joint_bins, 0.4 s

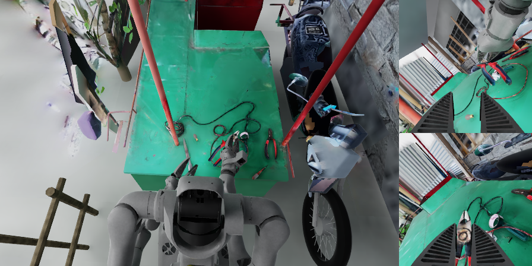R joints -98 4 -22 -138 24 -1 -30, 447 -163 140, 94 -17 -30, -32 -72 -61, 29. L joints 114 5 -3 -121 48 -43 4, 295 55 138, 86 -50 0, -37 -63 -68, 52. Camera -158 -4 1291, 48 2 -88, 5 -100 1

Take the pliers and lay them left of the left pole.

130 124 111 140 127 158 119 1 120 131 128 133 140 123 132 113
